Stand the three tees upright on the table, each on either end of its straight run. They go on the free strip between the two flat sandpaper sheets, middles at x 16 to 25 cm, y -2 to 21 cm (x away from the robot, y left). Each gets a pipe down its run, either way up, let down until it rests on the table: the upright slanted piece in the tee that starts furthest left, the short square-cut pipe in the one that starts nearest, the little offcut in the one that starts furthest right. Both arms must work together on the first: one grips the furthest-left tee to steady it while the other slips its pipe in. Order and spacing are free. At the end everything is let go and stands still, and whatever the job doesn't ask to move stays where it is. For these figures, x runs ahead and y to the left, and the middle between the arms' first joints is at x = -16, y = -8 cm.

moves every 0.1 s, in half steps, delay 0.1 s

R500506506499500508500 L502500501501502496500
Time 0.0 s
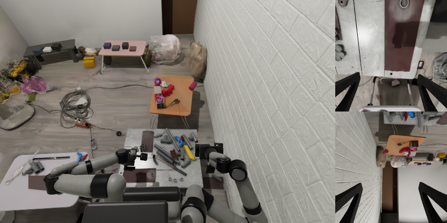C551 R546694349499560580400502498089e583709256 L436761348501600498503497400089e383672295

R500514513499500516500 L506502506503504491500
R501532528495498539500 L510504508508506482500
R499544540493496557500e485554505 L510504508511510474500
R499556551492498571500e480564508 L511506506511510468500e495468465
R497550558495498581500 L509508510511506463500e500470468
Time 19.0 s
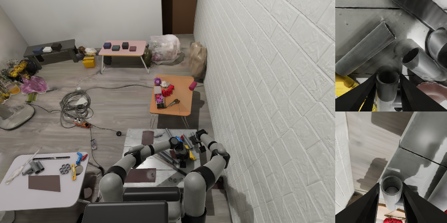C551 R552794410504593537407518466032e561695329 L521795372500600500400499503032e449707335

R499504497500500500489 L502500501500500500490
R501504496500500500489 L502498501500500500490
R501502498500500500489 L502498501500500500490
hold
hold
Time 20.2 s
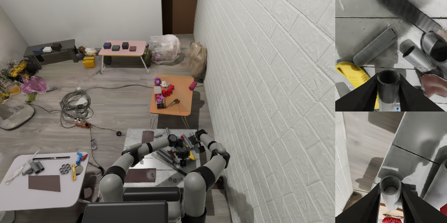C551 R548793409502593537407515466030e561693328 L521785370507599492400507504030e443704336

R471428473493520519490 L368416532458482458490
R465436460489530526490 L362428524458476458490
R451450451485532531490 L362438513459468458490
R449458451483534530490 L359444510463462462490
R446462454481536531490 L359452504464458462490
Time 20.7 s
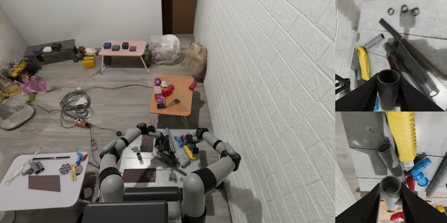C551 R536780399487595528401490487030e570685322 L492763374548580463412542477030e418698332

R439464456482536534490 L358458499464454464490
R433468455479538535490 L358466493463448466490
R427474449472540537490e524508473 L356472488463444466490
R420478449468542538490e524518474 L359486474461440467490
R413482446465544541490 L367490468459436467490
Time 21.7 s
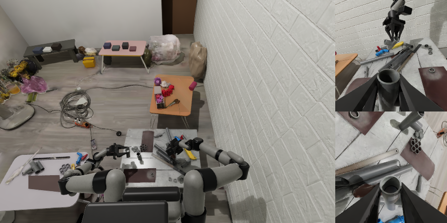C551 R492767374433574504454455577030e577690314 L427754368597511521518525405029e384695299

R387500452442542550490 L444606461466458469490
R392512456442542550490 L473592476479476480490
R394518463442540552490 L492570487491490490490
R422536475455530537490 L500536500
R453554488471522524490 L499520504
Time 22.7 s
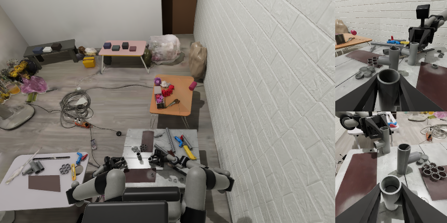C551 R462778362406534506508504600030e569721308 L417776363590500544544500410029e386712293

R501502504
R501502503
R503502503
R503502503
R503502503
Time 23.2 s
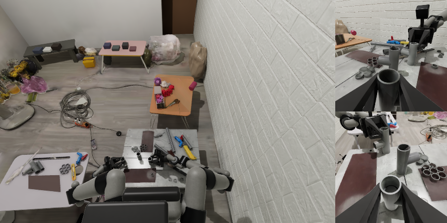C551 R461778362406534506508504600030e568721308 L417776363590499544544500410029e386712293

R503502503
hold
hold
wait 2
R500498500498500499523
R500494500498500499523
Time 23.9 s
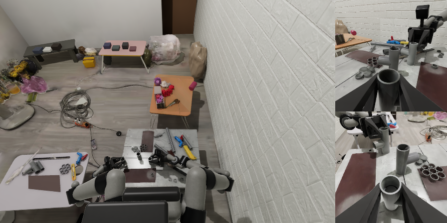C551 R462778362406534506508503600033e569721308 L417776363590499544544500410029e386712293

R504486499500500500517
R507480498
R527462495
R550452496
R580460494512490472500
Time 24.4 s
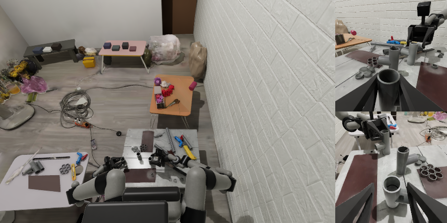C551 R465774362406534506508503600051e571717308 L417776363590499544544500410029e386712293

R595468489520478443500
R595474495527472429500
R587482501529472428500e523410502
R580492494526472426487e511432500
R577496487523472428487
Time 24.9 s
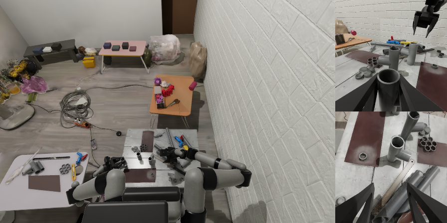C551 R488771360436577501485486598049e580694308 L417776363590499544544500410029e386712293

R582494490524470426493
R582490497526470426500
R581490499525470428500
R573490496522466429500
R562504498519470439500
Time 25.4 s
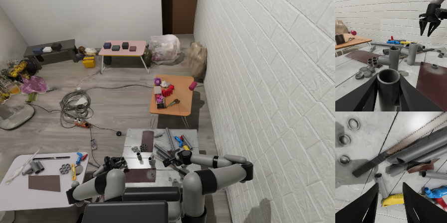C551 R513774356499600510451491587038e578681311 L417776363590499544544500410029e386712293

R554520504518476447500
R528530504512488472500
R499532497502494494500e492528510
R492514506e502522501
R497508497
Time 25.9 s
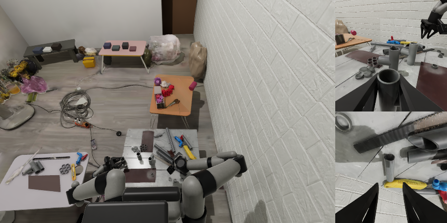C551 R522779357527594522438499579038e572680316 L417776363590499544544500410029e386712293

R498500493
R498500495
R498498495
R498498495
R497498497
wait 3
R497500497
hold
hold
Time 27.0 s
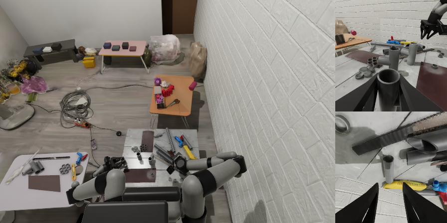C551 R522780357526594522438499579038e572682316 L417776363590499544544500410029e386712293

hold
R499516496
R498532493
R499554491498498499500
R498566493
R498556499
R496542501
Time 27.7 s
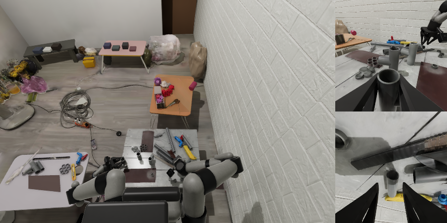C551 R522790354526594520438501578038e571688318 L417776363590499544544500410029e386712293

R498524506
R500514506
R501506509
R503504510
R503502510
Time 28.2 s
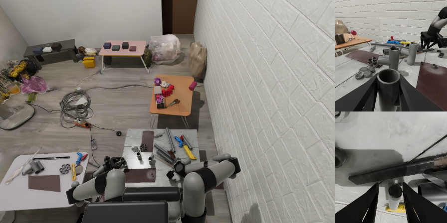C551 R521795353526595519437502578038e570692319 L417776363590499544544500410029e386712293

R502500511
R502500511504500501473
R502502511504500501473
R502502505502500501485
R501502503500500500490
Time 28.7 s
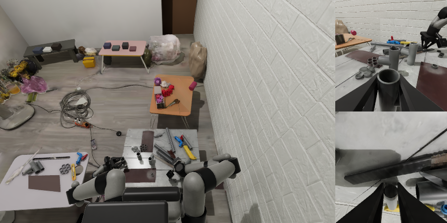C551 R521795354526594520437500578021e570692319 L417776363590499544544500410029e386712293

R502502501500500500490
R502502501500500500490
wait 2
R501494498
R501488498
R487460500497498503490
R473436503495498509490
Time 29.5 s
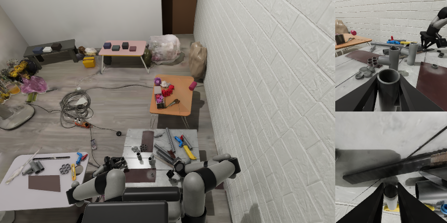C551 R521794354525595520437500578021e570691318 L417776363590499544544500410029e386712293

R440412515487498525490
R412402522480498538490
R389402521478500545490
R384418510475502546490e506518502
R375428505472504545490e495544515
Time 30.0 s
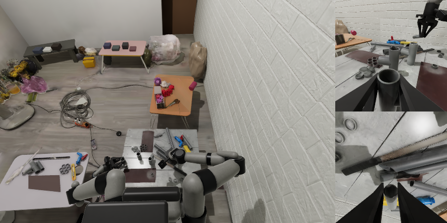C551 R500772360496600508438492578021e572685318 L417776363590499544544500410029e386712293

R371438493468506544490
R361440492470506544490
R358438499472508543490
R360442500470512538490
R357444497468512538490e424584535
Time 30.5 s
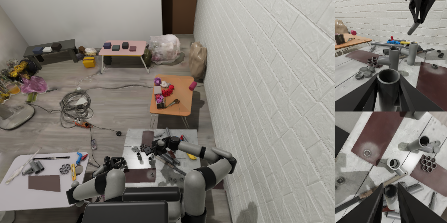C551 R469756363459590487450490586021e565698324 L417776363590499544544500410029e386712293

R354444494469514536490e412586528
R353448491467516533490
R348454485466516531490
R346454491468518531490
R352474488467518527490
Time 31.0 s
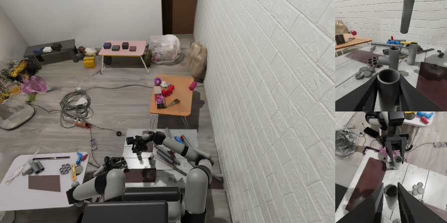C551 R434745364433569474466503594021e543716331 L417776363590499544544500410029e386712293

R355490485467518522490
R403514485476510513490
R447526488488504509490
R482526496e484518486
R494520498
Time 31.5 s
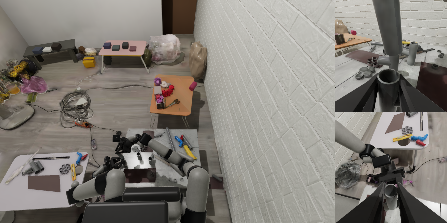C551 R409748362421554470476518595021e522725329 L417776363590499544544500410029e386712293

R497504497
R499496497
R499494497
R499494497
R499494497
R499492497
R498494499
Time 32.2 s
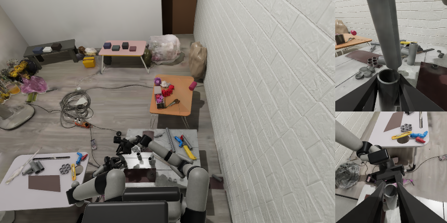C551 R409751362421554470477519595021e521727328 L417776363590499544544500410029e386712293

hold
hold
R497506501
R495514502503498499490
R497518503
R498516499
